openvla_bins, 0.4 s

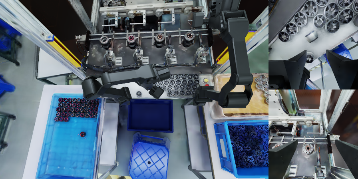R 360 -348 695, 7 -56 83, 99 -2 -10, 86. L 76 -8 858, 6 23 97, 76 62 -19, 44. Camera 1022, -11 -28 -95

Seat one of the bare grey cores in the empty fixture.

128 128 128 128 128 128 255 131 119 136 159 116 67 131
